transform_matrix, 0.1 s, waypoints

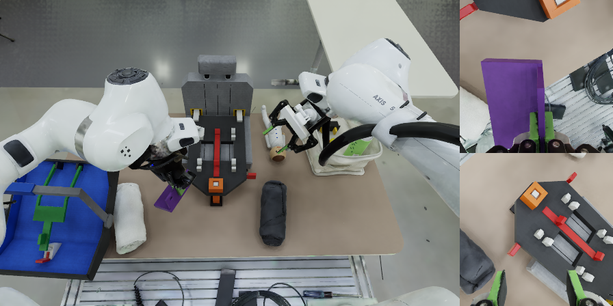R 431 -143 300, -4 58 -82, 73 58 37, 58. L 317 110 246, -13 -14 -98, -46 -87 18, 6. Camera 0 2 897, 55 -3 -83, -2 -100 3
right matrix: -0.683 0.729 -0.043 0.431 0.580 0.577 0.576 -0.143 0.445 0.368 -0.816 0.300; gripper: 0.058
left matrix: 0.878 -0.462 -0.128 0.317 -0.477 -0.868 -0.138 0.110 -0.047 0.182 -0.982 0.246; gripper: 0.006

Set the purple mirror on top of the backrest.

right matrix: -0.811 0.562 0.163 0.437 0.560 0.665 0.494 -0.123 0.169 0.492 -0.854 0.329; gripper: 0.040
left matrix: 0.966 -0.168 -0.198 0.348 -0.217 -0.942 -0.255 0.099 -0.143 0.289 -0.947 0.294; gripper: 0.000
